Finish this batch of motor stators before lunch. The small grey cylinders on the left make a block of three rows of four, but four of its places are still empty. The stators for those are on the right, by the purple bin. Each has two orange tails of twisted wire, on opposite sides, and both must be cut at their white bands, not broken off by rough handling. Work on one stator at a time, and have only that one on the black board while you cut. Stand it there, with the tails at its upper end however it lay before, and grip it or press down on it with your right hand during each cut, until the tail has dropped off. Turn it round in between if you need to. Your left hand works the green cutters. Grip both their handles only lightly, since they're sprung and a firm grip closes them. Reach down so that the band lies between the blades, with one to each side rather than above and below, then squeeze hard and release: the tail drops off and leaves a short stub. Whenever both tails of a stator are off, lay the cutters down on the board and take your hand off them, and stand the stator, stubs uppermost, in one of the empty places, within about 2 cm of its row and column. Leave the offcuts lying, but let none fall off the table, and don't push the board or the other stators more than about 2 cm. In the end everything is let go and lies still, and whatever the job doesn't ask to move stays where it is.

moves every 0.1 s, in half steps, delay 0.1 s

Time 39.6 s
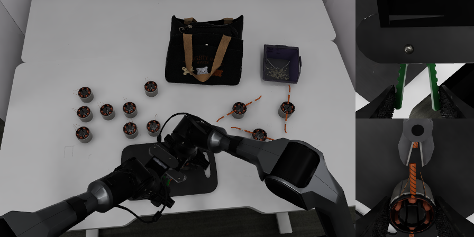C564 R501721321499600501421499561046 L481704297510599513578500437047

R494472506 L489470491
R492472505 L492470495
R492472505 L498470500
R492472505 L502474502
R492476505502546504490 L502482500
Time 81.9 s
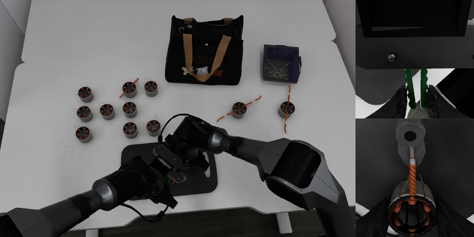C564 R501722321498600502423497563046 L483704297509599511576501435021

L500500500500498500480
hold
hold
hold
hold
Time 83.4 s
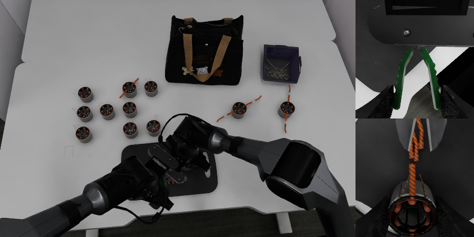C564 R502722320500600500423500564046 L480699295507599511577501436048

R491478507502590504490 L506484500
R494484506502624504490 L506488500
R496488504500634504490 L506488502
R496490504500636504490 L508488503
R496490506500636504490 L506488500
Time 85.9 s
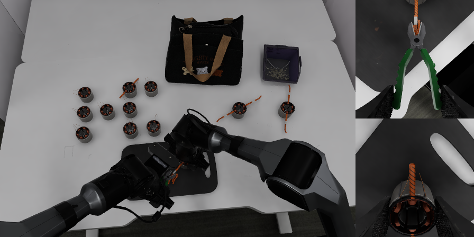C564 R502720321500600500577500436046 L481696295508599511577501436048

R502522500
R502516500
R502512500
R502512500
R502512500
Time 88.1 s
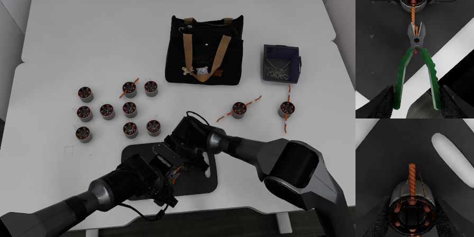C564 R502722321500600500577500436046 L484701297510599512576500435048

R502504500 L492516499
R502506500 L492512499
R502506500 L492510497
R502504500 L490510497
R502504500 L490510499
R502506500 L492508499498500502460
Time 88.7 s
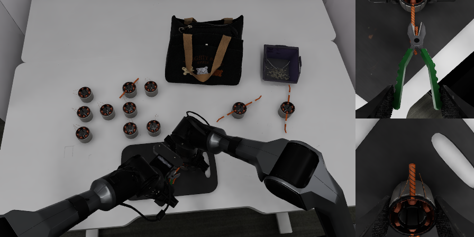C564 R502722321500600500577500436046 L484702297509599512576500436048

R502506500 L496506500500500502460
R502504500 L498502500500500502466
R502504500 L500502500500500500480
R502506500 L500500500500500500480
R502504500 L500500500500500500480
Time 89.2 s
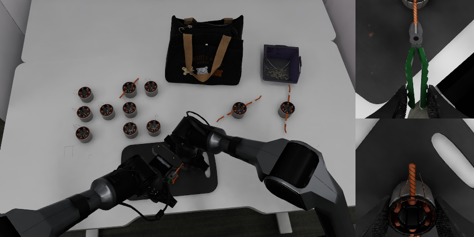C564 R502722321500600500577500436046 L483703297509599511576500435021

R502506500
R502506500
R502504500
R502504500
R502506500
R502506500
R502504500
R502506500
R502504500 L496494496500500500527
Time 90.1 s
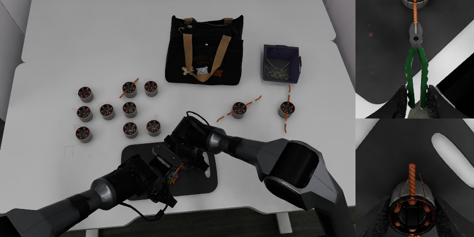C564 R502722321500600500577500436046 L483703297509599511576500435021

R502504500 L493488491500500500527
R502506500500498498518 L488480493504498494519
R502504500500498498518 L484472495509496491500
R500484500500500500514 L484482505520494479500
R502460498 L483496517526492472500
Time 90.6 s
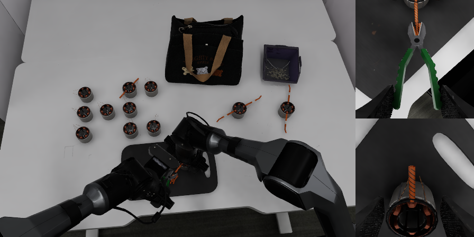C564 R502723321499600500577500436061 L481701296512598514577500436048

R508438507500492500500 L484508527535490466500
R513418515500484500500 L488512533537490465500
R526428532502468500500 L487516537539490467500
R539446543502456500500 L485518541540488469500
R550466550502450500500 L483524543540488473500
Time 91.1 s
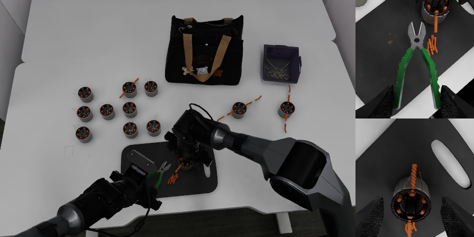C564 R504715323500600500583500444062 L476705300528589535582497443048

R552472552502448500500 L483528545538486477500
R554476550502446500500 L481536545533488484500
R553478548502446498500 L479542545531488490500
R536478533500462498500 L486526533523492494500
R534478529500466500500 L490524527516494495500
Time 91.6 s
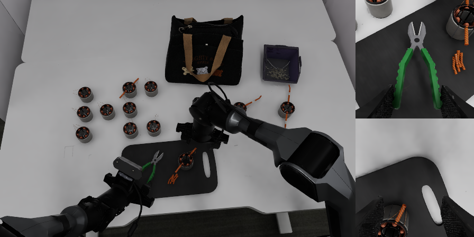C564 R514714335500600500598500479062 L471714308534575557587498451048

R532478530502468500500 L490528521512496497500
R530478530502466500500 L491532517510496499500
R522478524502476500500 L495518512510498501500
R518478521502480500500 L499510508508500501500
R517478519502482500500 L500506506
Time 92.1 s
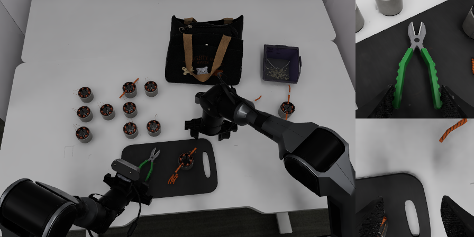C564 R519714339500600499600500496062 L469719311533572561588499453048

R515478519502482500500 L498506504
R517480519502484500500 L498506502
R515480519502484500500 L498506502
R515482519502484500500 L500506502
R515482517502484500500 L500506502
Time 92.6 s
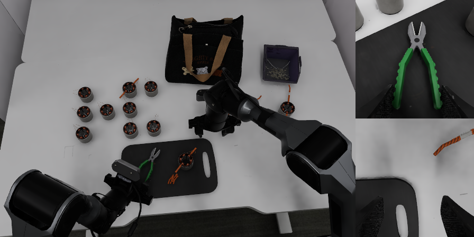C564 R522714342500600499600500507062 L469721311533572562588500453048

R511482513502490500500
R507484509
R504484506
R504484506
R504484506
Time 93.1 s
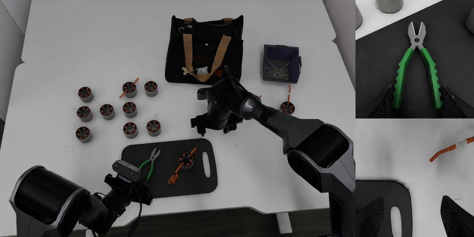C564 R523714342500600499599500510062 L469722311533571562588500453048

R504484506
R502484506 L498500500500500500522
R502486504 L498500500500500500522
R500488502 L500500500500500500511
R500492502
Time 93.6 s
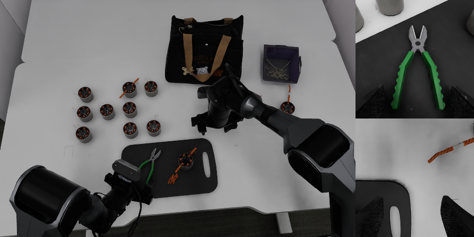C564 R523712343500600500599500511062 L469721312533570563588500453069

hold
hold
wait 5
R517502515500482500500 L504484500
R534504533500466500500 L508466503498502500500
R543506541500456498500 L530452506494508498493
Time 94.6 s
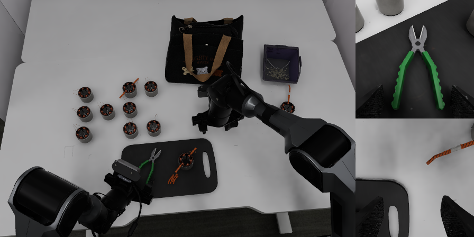C564 R525711346499600501598500519062 L469720311533571562588500453070

R545510541500456498500 L551446514492512497493
R532516528498464498500 L553454516492512497500
R532522526498464496500 L563460517488514501500
R534524529498460496500 L573466519484516505500
R528522524498466498500 L563470517486514505500
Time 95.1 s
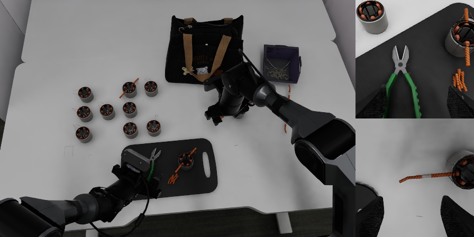C564 R532711353499600502591500542062 L478713314537575555585497447064

R534522529498464498500 L565476517483514509500
R534524531498464498500 L565482517481512513500
R528524524498468498500 L559486514485510513500
R524524522498470498500 L549496510485508515500
R521522520498474498500 L542502507485506515500
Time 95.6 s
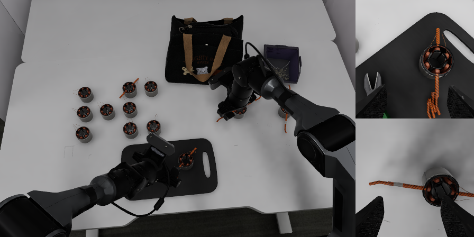C564 R539713360499600503578499563062 L491710317536583542580496440064

R519522517498476498500 L537504509487506515500
R517520515498480498500 L531502508489506513500
R515520511496482498500 L527500508491504511500
R510518505496488498500 L520498503496502506500
R508518503496490498500 L518498503496502506500
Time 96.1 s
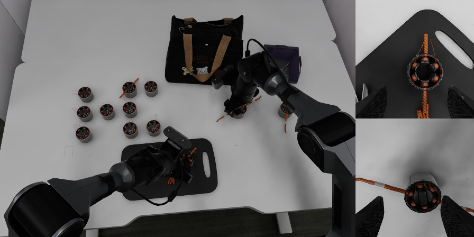C564 R543714364499600503567498574062 L497712319529590534578499437064

R508518505496490498500 L518498505496502506500
R510520507498490498500 L520498507495502508500
R512520507498490500500 L522498506495502508500
R510520505498492500500 L520498505496502506500
R504518502496494500500 L512496503
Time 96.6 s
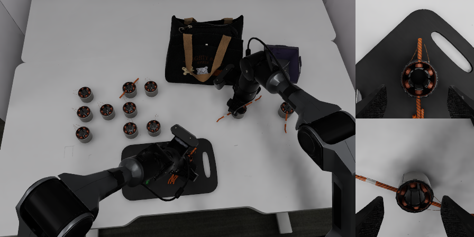C564 R545714365500600503562498578062 L500713319525592530577500436064

R500518500 L508494503
R496516498 L506494502
R496516496 L508494503
R498516496 L508492503
R498514496 L506494502
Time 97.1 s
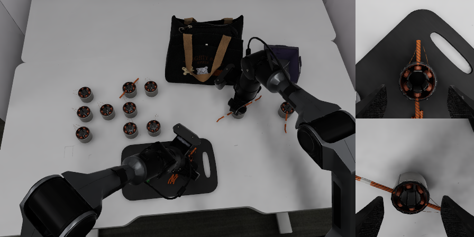C564 R545715366500600503560498580062 L501712320524593529577500436064

R498508498 L502496500
hold
hold
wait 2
R498500500502464498500 L504512504
R498500500502436498500 L505522508
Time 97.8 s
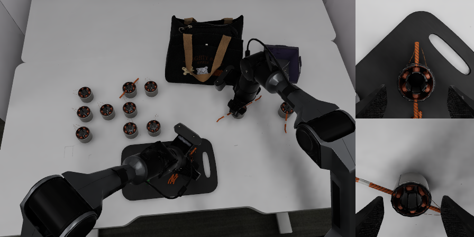C564 R545716365500600502557498582062 L501712320524593529577500436064

R498500500502424498500 L509528511502498500500
R500500498500446498500 L507518511
R500500498500454498500 L507514511
R498500498500456500500 L509512511
R498500500502452500500 L509516511
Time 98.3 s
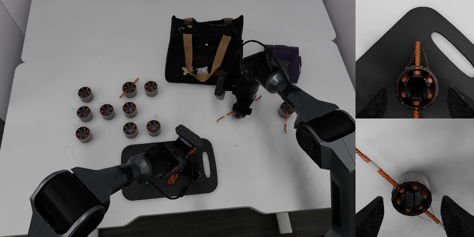C564 R545716365500600501519498598062 L502717321523593529577501436064

R498500500502452500500 L509516511
R500500500502454498500 L509516511
R500500500502460498500 L507514511
R500500500502430498500 L505508508
R500500500502398498500 L504502506
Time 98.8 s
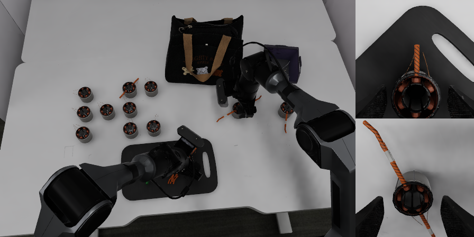C564 R545716365500600501489499599062 L503720321523593529577501436064

R500500500502418498500 L504500506
R500500502502456500500 L504500506
R498500502502488500500 L502500506
hold
L500500502500498498460
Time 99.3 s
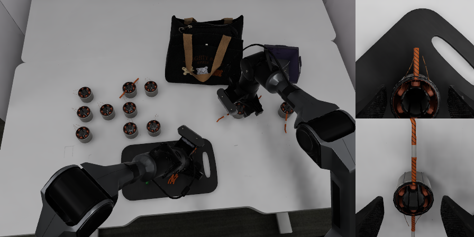C564 R545716364500600501451499587062 L503720322524592530577501436064

L498500502500498498460
L498500500500500500460
L498502498500500500460
L500502498500500500460
L500500498500500500460
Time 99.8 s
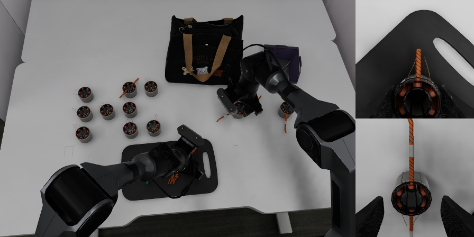C564 R545716365499600502451498587062 L503720322524592530577501436046

L498500498
L498502498
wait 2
L500482500
L500462500
L493436512
L488410525502496500490
L480416551502494498490
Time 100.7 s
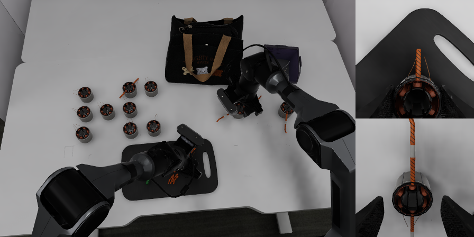C564 R545717365500600502451498587062 L502716322522593529577502436046

L469436566502492498490
L461454571502492500490
L458464573500494500490
L458472573498496500490
L458478573498496502490
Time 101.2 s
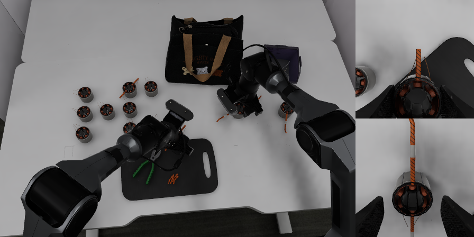C564 R545717365500600502451498587062 L494707337520593532580503440046

L474484548
L474486548
L472486556
L465486570
L474486552
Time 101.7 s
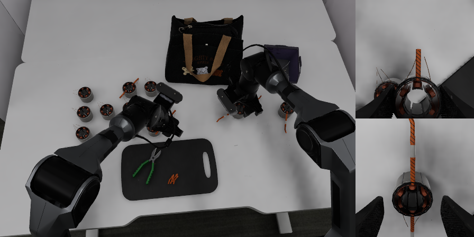C564 R545717365500600502451498587062 L487706349518593531581503442046

L474488552
L474490558498502496490
L467490570498504496490
L474488550
L477502546498504496490
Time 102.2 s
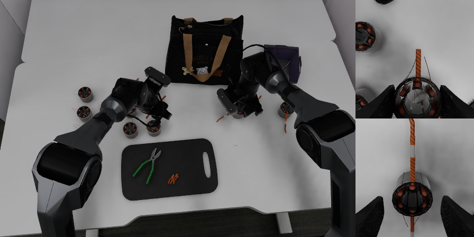C564 R545717365500600502451498587062 L479707362519594530581503442046

L481514545498504494490
L487514537500504494490
L494520522500504494490
L503522510
L509520509
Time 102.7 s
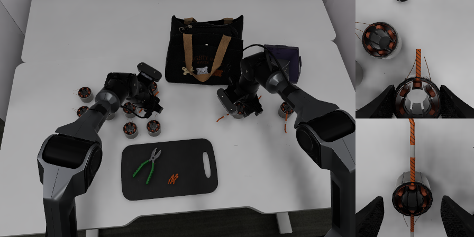C564 R545717365500600502451498587062 L474714368520594528580500441046

L512516507
L508514505
L508510503
L508508503
L508506503
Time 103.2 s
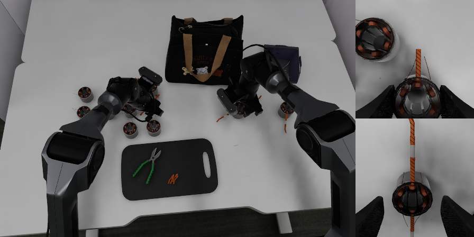C564 R545717365500600502451498587062 L475720369521594528580500440046

L508506503
L508506503
L506500502
L506496502
L508498501
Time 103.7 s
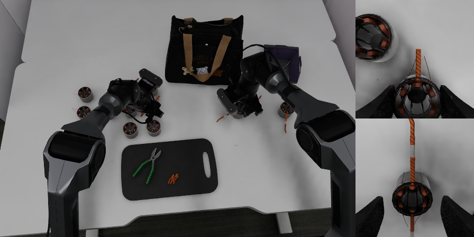C564 R545717365500600502451498587062 L475721369521594528580500440046

L508498501
L508496503
L506496502
L506498500
L506498500
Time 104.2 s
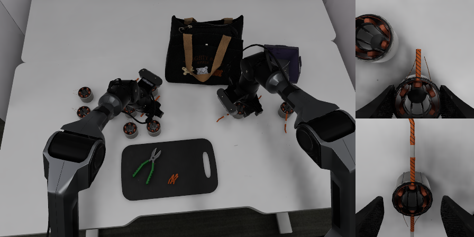C564 R545717365500600502451498587062 L475721369522593529580500440046

L506498500
L504498500
L504498500
hold
hold
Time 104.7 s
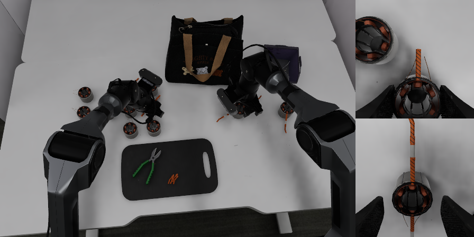C564 R545717365500600502451498587062 L475721369522593529580500440046

hold
L502498498500500502514
L502498498500500502512
L502498498500500500510
L496498500
L492498501
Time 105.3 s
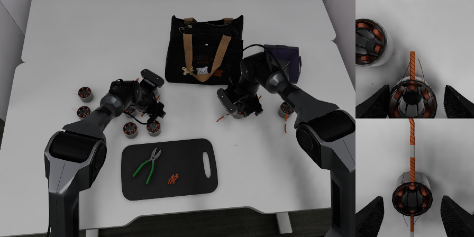C564 R545717365500600502451498587062 L477721369523593529580499440057

L492498501
L492480499
L492462497
L491438485
L490422475502496502500
L488442449506492500515
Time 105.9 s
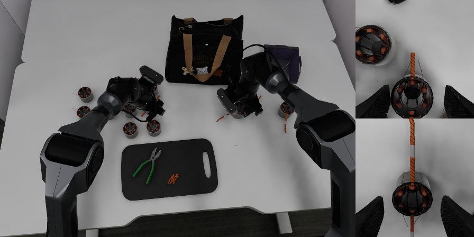C564 R545717365500600502451498587062 L476715368523592531580500440057

L487474427510488499515
L493500435510490499508
L499508436514492497500
L497508432518492495500
L497506432518492495500
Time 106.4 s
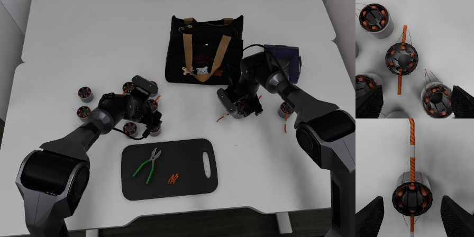C564 R545717365500600502451498587062 L473709355521590539584504446072

L497510430519492493500
L497510428521492492500
L496512423521492492500
L496514421519494489500
L496516421517494487500
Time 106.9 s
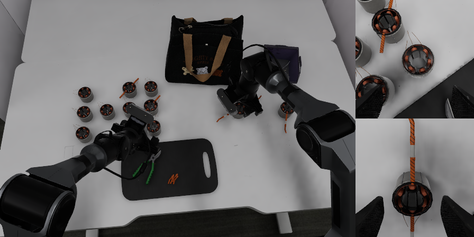C564 R545717365500600502451498587062 L472711339522583551586508450072

L496518419517496485500
L500510446513498489500
L500510450511500489500
L500512450509500491500
L500516444507500490500
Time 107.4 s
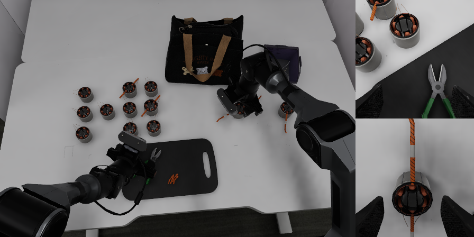C564 R545717365500600502451498587062 L470714325526577559588506454072

L500514450505500492500
L499510460505500492500
L498508468503500492500
L500508474502500494500
L500510476
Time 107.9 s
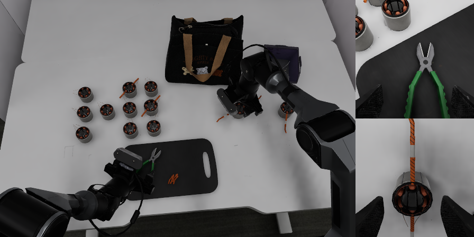C564 R545717365500600502451498587062 L470716317530573562589503454072

L500512478500502498500
L498514476
L498516476496500498500
L498516476
L497514482
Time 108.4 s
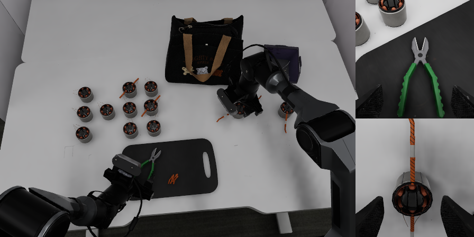C564 R545717365500600502451498587062 L470717313532571563589501454072

L499512488
L499510490
L499510492
L499510492
L499510492
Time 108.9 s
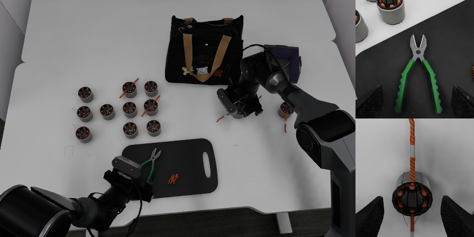C564 R545717365500600502451498587062 L470717312532571563588501453072

L499508492
L498506496
hold
hold
hold
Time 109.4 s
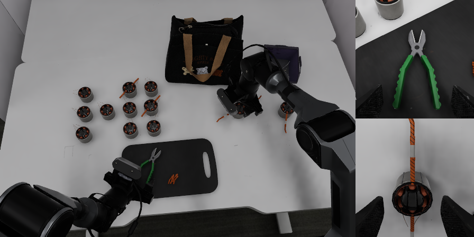C564 R545717365500600502451498587062 L470718311532572561588501453072

hold
R502510500 L500506502
R502518500 L500512502
R500524500 L500514502500500498500
R500524502 L502514504
R500526500 L502512504
